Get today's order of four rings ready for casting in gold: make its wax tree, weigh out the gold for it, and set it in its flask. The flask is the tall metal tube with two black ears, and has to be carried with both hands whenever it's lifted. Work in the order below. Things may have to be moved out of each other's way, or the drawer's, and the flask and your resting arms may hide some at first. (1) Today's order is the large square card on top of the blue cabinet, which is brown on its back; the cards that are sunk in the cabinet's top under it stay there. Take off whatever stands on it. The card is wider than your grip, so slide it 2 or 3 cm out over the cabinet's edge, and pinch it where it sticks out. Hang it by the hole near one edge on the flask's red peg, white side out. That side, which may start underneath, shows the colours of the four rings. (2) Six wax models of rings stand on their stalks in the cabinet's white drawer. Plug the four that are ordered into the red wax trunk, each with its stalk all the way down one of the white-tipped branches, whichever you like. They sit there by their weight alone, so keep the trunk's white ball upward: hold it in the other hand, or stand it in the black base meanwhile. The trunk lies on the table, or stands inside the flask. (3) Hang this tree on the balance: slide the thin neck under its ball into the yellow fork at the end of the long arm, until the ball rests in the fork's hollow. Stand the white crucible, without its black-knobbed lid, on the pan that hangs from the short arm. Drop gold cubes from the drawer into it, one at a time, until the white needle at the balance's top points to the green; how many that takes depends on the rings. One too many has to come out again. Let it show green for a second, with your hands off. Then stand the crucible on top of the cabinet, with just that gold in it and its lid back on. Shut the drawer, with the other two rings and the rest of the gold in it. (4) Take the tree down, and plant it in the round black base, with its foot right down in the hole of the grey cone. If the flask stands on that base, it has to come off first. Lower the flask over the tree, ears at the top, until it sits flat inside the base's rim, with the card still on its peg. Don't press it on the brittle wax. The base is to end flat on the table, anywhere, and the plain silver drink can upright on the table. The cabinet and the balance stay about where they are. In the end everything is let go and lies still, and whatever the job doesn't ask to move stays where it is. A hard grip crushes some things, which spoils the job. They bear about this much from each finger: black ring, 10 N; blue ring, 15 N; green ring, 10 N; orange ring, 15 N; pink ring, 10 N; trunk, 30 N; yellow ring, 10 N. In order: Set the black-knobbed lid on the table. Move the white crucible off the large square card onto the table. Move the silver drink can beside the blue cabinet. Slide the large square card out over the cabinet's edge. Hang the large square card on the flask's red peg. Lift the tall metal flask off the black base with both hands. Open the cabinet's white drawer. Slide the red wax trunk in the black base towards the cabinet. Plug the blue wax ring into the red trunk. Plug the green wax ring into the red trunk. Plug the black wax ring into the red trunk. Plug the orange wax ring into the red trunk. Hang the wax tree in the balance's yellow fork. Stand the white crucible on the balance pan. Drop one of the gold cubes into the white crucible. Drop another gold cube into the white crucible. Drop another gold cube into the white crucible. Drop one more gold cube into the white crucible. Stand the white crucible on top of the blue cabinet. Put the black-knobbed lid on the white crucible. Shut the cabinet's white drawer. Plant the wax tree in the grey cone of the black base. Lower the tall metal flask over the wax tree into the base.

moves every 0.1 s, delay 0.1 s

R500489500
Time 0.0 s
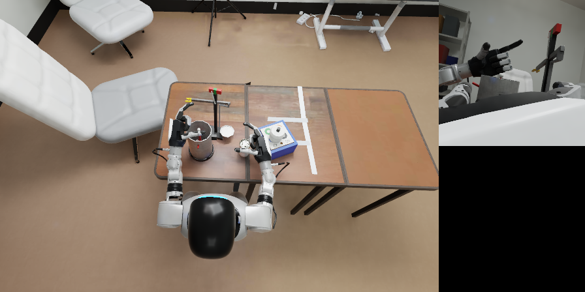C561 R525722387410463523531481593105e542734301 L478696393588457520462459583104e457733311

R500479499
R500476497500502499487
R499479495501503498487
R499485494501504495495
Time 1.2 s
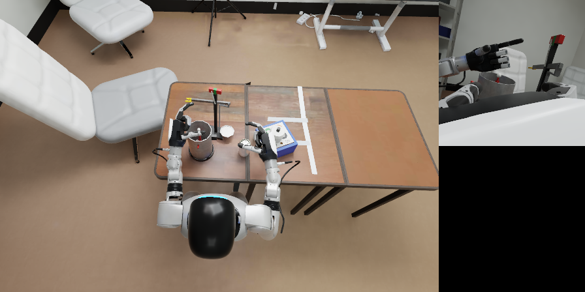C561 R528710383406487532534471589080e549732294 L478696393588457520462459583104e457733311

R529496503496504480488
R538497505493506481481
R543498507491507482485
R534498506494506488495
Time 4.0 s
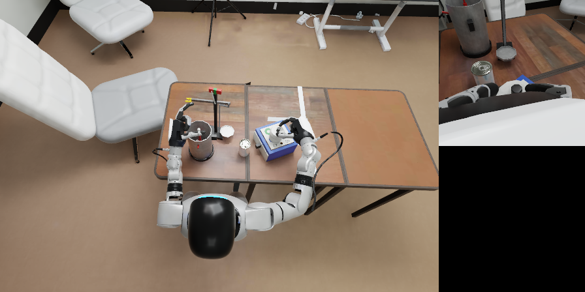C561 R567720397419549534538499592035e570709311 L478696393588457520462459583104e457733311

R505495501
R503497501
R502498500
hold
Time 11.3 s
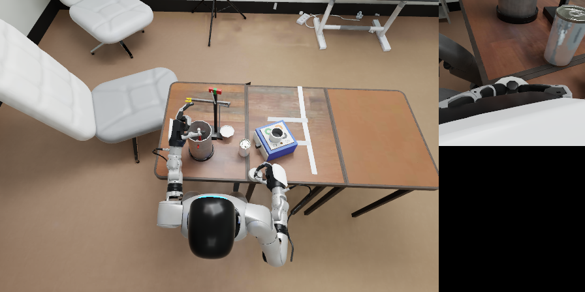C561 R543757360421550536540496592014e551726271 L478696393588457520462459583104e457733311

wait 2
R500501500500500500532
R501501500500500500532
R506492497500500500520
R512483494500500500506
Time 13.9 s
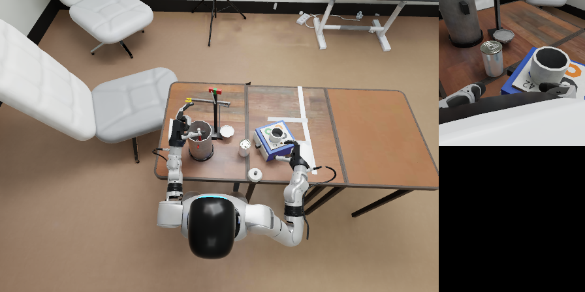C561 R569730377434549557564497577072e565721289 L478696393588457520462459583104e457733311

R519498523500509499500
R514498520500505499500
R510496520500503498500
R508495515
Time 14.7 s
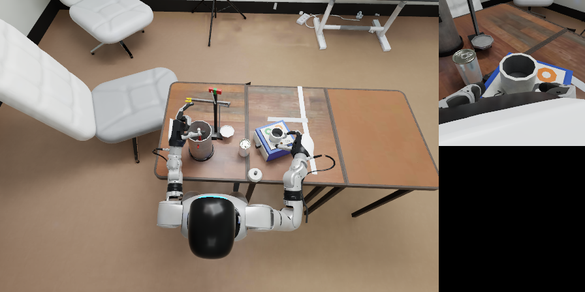C561 R572730389436548560568500573072e566720301 L478696393588457520462459583104e457733311

R503493508501498497500
R501493508501497498500
R500492509501497498500
R502491508501498498500
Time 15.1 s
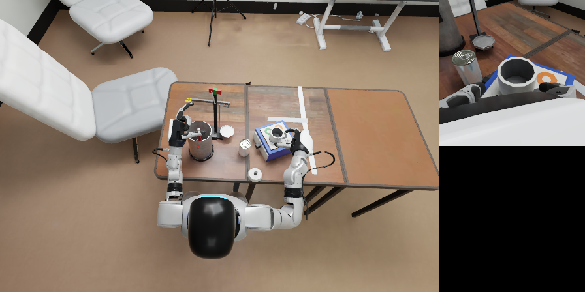C561 R571730392434549557565500576072e566719303 L478696393588457520462459583104e457733311

R503492506
R504493503
R505493503
R505492503
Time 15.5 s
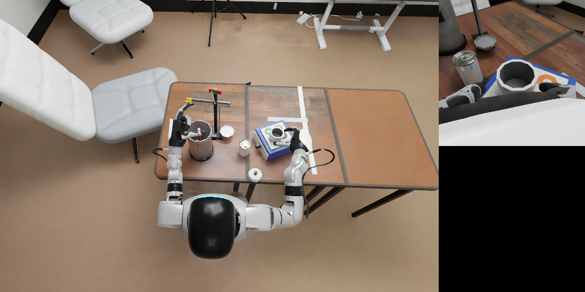C561 R570730393433550555564500577073e567718304 L478696393588457520462459583104e457733311

R505492503
R505494502
R504495501
R503496501
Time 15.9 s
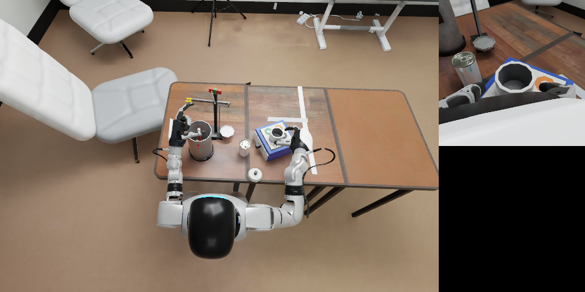C561 R571729393433550556564499577073e567718305 L478696393588457520462459583104e457733311

R502497501
hold
hold
hold
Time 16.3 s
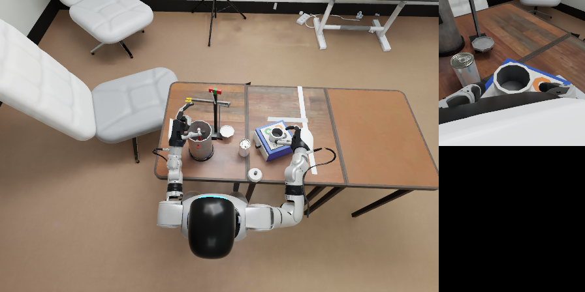C561 R571728393434550556564498577073e567718305 L478696393588457520462459583104e457733311

hold
R495505504
R490509508500501500500
R487513511
R485515510499502500500
R490510506
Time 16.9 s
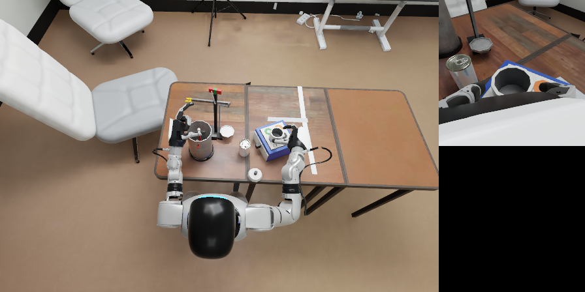C561 R569730396435549557565498576073e565719307 L478696393588457520462459583104e457733311

R494507503
R497502501500500500494
R496501502501499500494
R497501501
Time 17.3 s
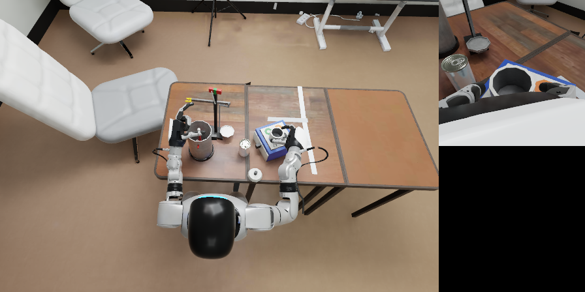C561 R568732397436550558566498575073e564720308 L478696393588457520462459583104e457733311

R497501501
R498501500500499500475
R498502500500500500475
R498502500500500500491
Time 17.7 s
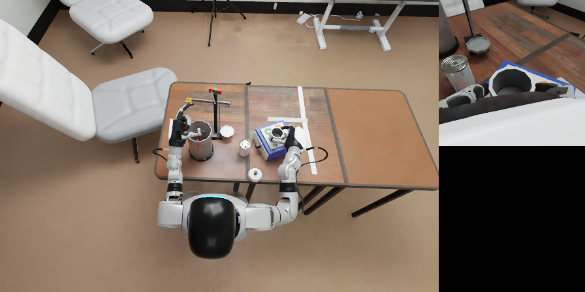C561 R567731397435549558566497575059e564720308 L478696393588457520462459583104e457733311

R499501500499500500494
R499501499499499500494
R499501499499500500494
R499501499500500500504
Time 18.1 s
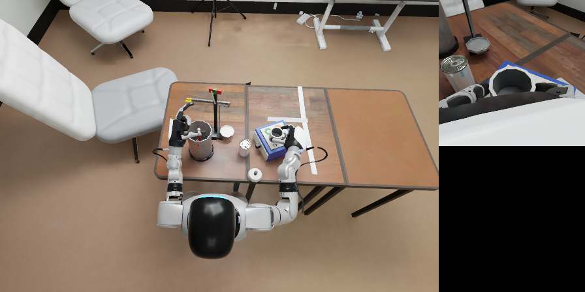C561 R567731398436550558566497575059e564720308 L478696393588457520462459583104e457733311

hold
R500492500
R500484499
R498481496500498500500
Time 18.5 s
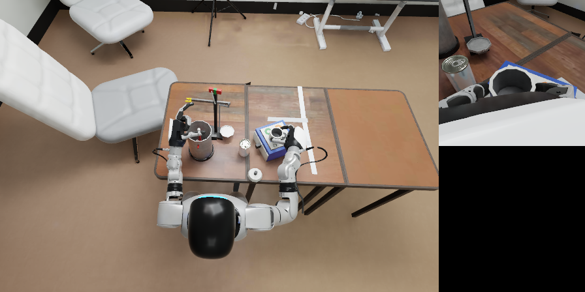C561 R567731397435550558566498575059e564720308 L478696393588457520462459583104e457733311

R495480493501496500500
R491484489502494500500
R489487486502494500500
R487489483502493500500
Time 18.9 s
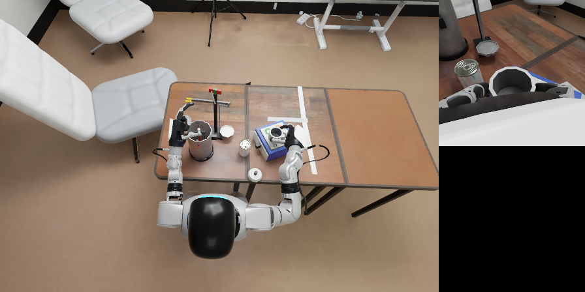C561 R564727394433551554562499579059e566718307 L478696393588457520462459583104e457733311

R485489482502492501500
R485491481502492500500
R484490481503491500500
R482491479503491500500
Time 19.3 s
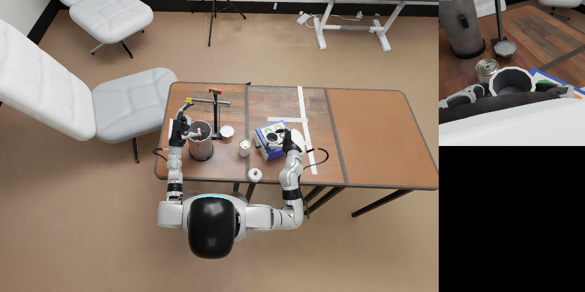C561 R559726387427551547554500584059e567718301 L478696393588457520462459583104e457733311

R480492478503491500500
R479493477503491500500
R478494477503490499500
R474498476503489500500
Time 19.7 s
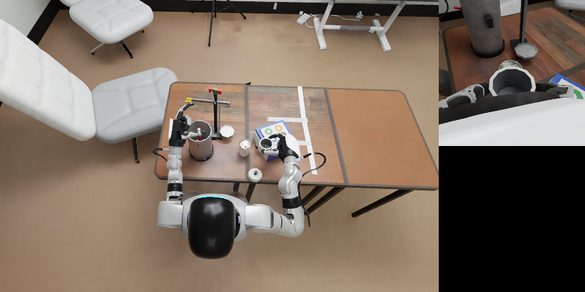C561 R551726379423551539544499590059e567719294 L478696393588457520462459583104e457733311

R471501475502488500500
R480500484502492500500
R478501488502491500500
R472506488502490501500
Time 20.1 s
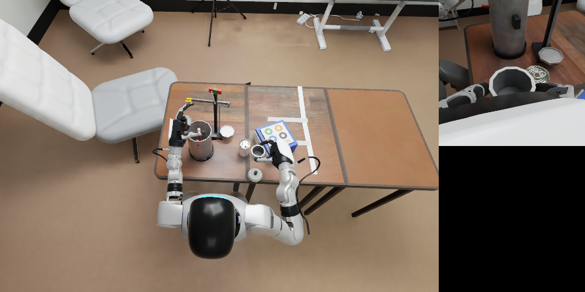C561 R543727372419551529533498594059e566721288 L478696393588457520462459583104e457733311

R471508487501489501500
R469510489501488500500
R468512491502487499500
R467515491501486500500
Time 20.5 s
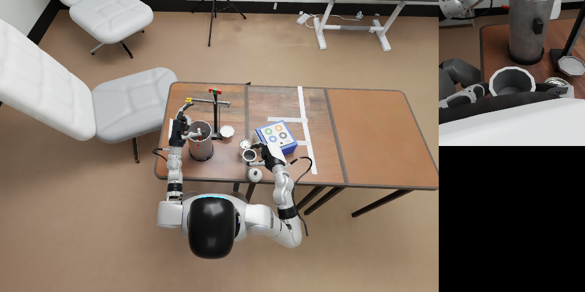C561 R533730368415550518520498598059e564722286 L478696393588457520462459583104e457733311

R467519490501487500500
R467521489500487501500
R469519490501488501500
R470522489500489501500
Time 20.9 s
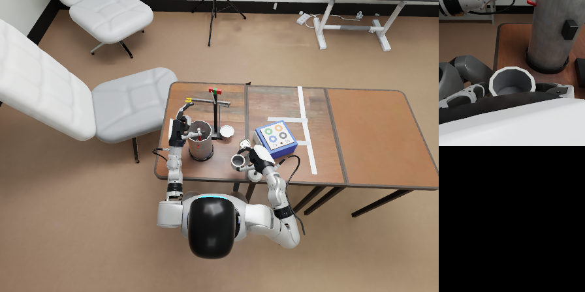C561 R521737365414551504503498600059e563723286 L478696393588457520462459583104e457733311

R472522490501491501500
R479516493501494501500
R483515494501496501500
R486515495500497501500
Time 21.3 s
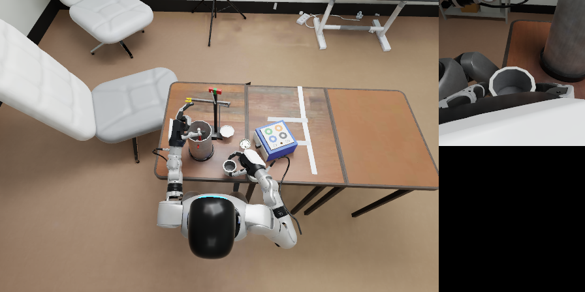C561 R513744362414551495493498600059e561725286 L478696393588457520462459583104e457733311

R490510497
R493508497
R495506499
R496507499
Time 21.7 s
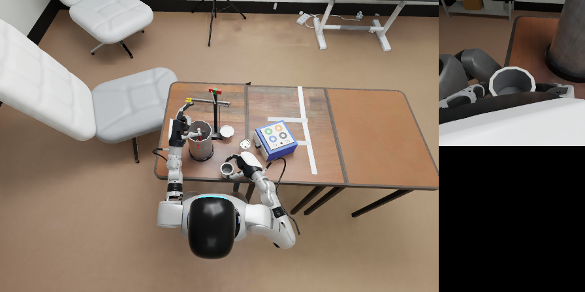C561 R511748361415552493491498600059e560726286 L478696393588457520462459583104e457733311

R496508499
R496507499
R497507499
R497505499
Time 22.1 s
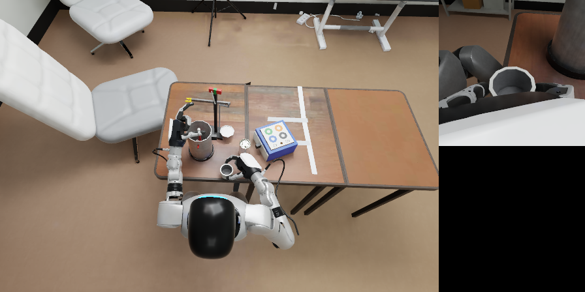C561 R511752361415552493491498600059e559726286 L478696393588457520462459583104e457733311

R497505499
R496505499
R497504499
R497501499
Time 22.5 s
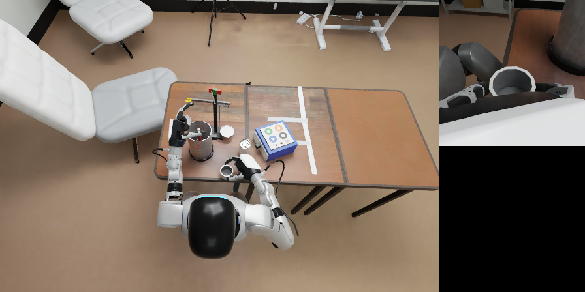C561 R511754361415552494491498600059e559726286 L478696393588457520462459583104e457733311

R497501499
R497501499
R498501498
R499501498
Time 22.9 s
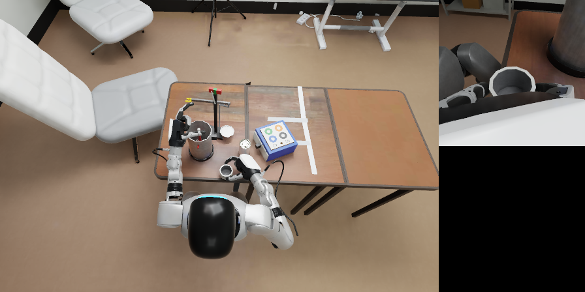C561 R510754361414551494491497600059e558727286 L478696393588457520462459583104e457733311

hold
hold
hold
hold
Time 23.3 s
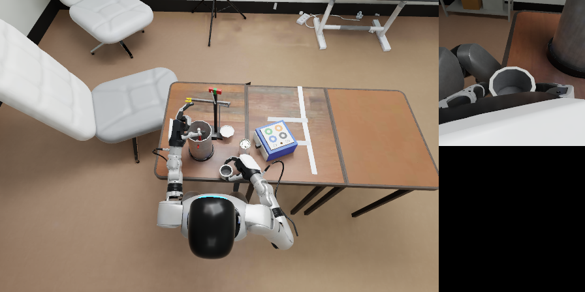C561 R510754361414551494491497600059e558727286 L478696393588457520462459583104e457733311

hold
hold
R500500500500500500523
R501500500500500499523
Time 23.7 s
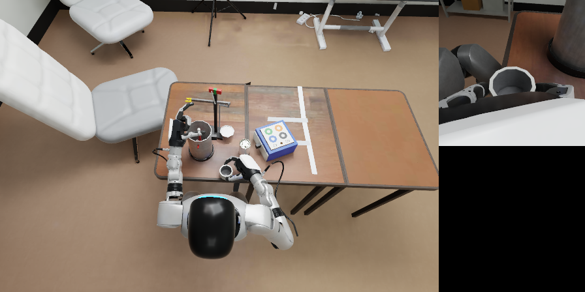C561 R510754361414551494491497600059e558727286 L478696393588457520462459583104e457733311

R501489500500500499509
R501476501500500500505
R503472503503499498500
R505474505505500497500
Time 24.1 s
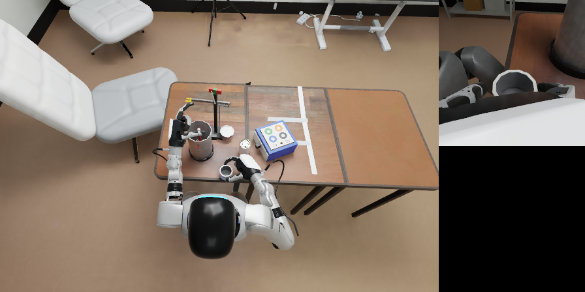C561 R510751360414551492491500600066e559726286 L478696393588457520462459583104e457733311

R507480506506499495500
R508482507507499495500
R509484508507499493500
R510483509508499493500
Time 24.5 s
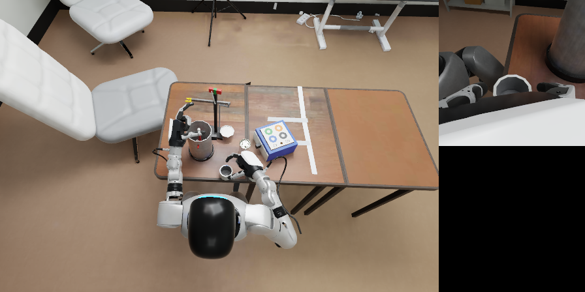C561 R512746361417556493490496599067e561724287 L478696393588457520462459583104e457733311

R513480512508499492500
R516478514508499491500
R519475518507498490500
R521473521507498490500
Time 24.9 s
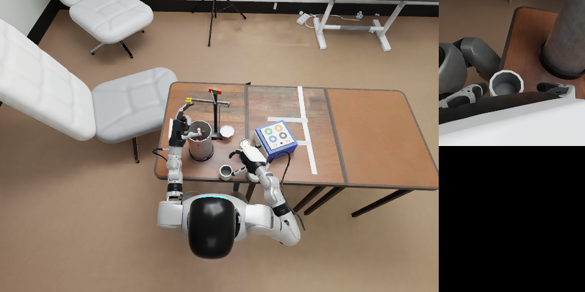C561 R516741364423564495486491599067e564722290 L478696393588457520462459583104e457733311

R523476526506499491500
R523480529505500491500
R525487535503501490500
R526491538502503489500
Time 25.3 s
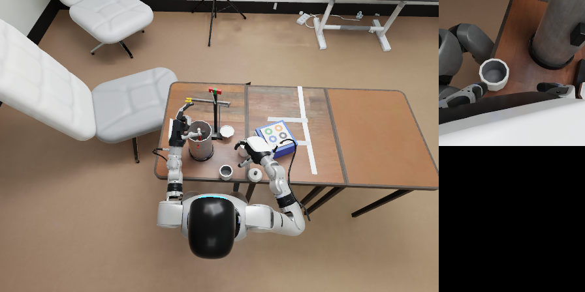C561 R523734372431572496482488598067e568718298 L478696393588457520462459583104e457733311

R523496532500503490500
R522501528499504490500
R520501525499504491500
R518500524500503491500
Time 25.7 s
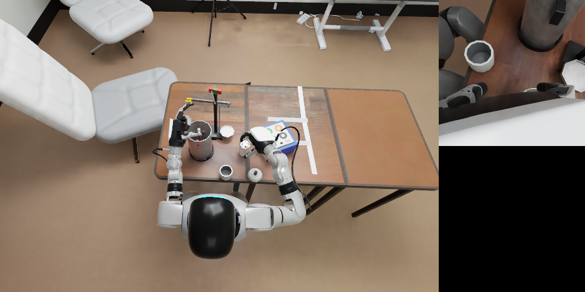C561 R529734381439579495482492598067e568714307 L478696393588457520462459583104e457733311

R516500520500503493500
R512496516502503495500
R510495514502503496500
R509494513503502496500
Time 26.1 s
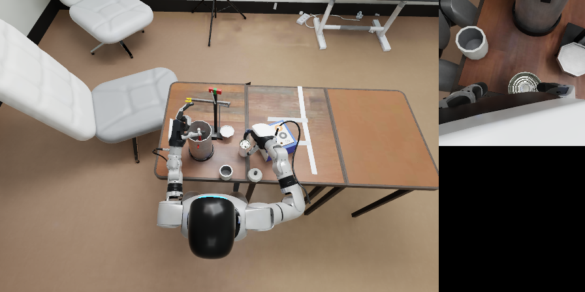C561 R532736386445583494484497599067e568712311 L478696393588457520462459583104e457733311

R509493514503502496500
R509494513503502496500
R508493514503502497500
R509494514502502497500
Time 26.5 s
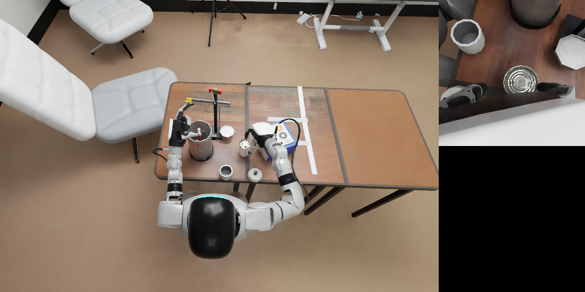C561 R534738388448585493485498599067e567712313 L478696393588457520462459583104e457733311

R507492512503502498500
R506491509503502498500
R504489507504501499500
R504489507504501499500
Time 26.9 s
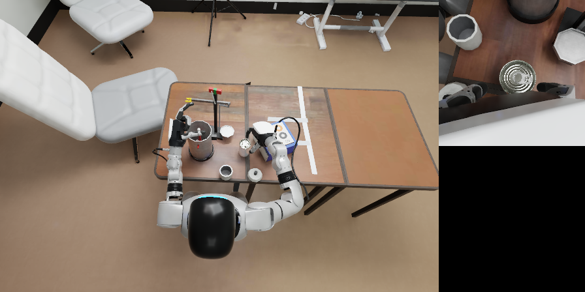C561 R535739389450586493485500599067e567711315 L478696393588457520462459583104e457733311

R503488507504501500500
R504488507504501500500
R504489506504501500500
R503492505
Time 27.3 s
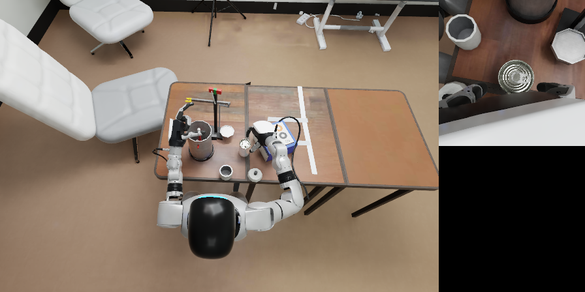C561 R535738390450587494486498599067e567711315 L478696393588457520462459583104e457733311

R502496503
R501498502
hold
hold
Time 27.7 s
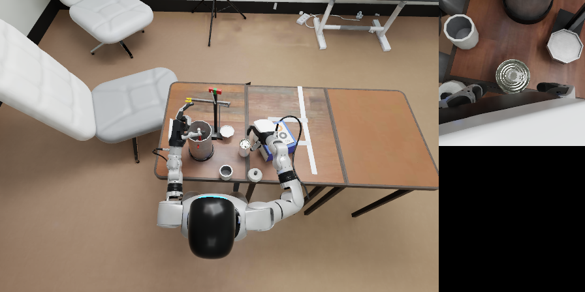C561 R536736391450587496486497599067e567711315 L478696393588457520462459583104e457733311

hold
R495509500
R490518499
R487525498
R484527496
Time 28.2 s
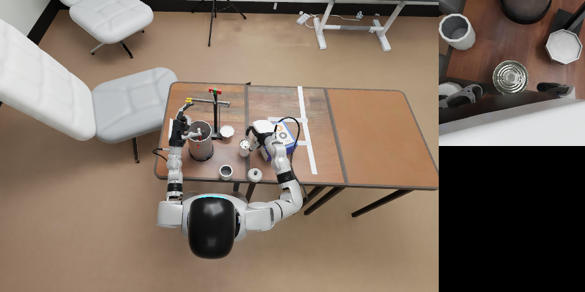C561 R534739391450587497487495599067e566712315 L478696393588457520462459583104e457733311

R488517498
R494510498
R497505498499500500491
R497504498499500500491
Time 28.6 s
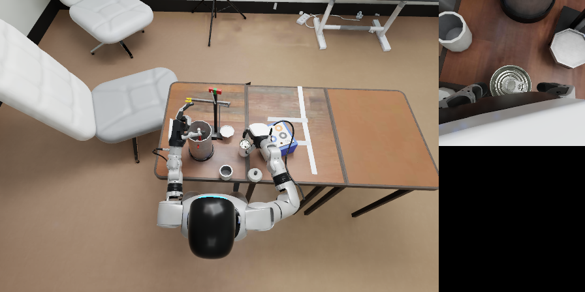C561 R532744391450587497487496599067e564715315 L478696393588457520462459583104e457733311

R497504498
R496504497
R497503497499499500475
R498502498500499500475
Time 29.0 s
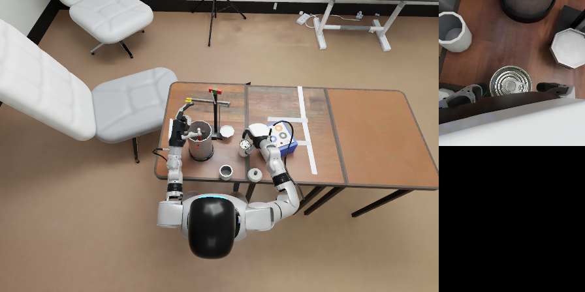C561 R531744391450587497487496599059e564715315 L478696393588457520462459583104e457733311

R499501499500500500493
R499501499500500500492
R500501499499500500492
hold
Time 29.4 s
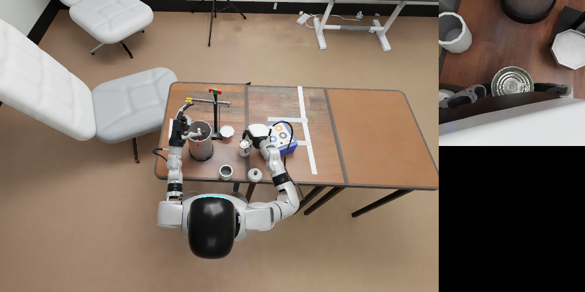C561 R531744391450587497487496599052e564715315 L478696393588457520462459583104e457733311

hold
R500491499
R500481499
R501476498
R501472500503500501490
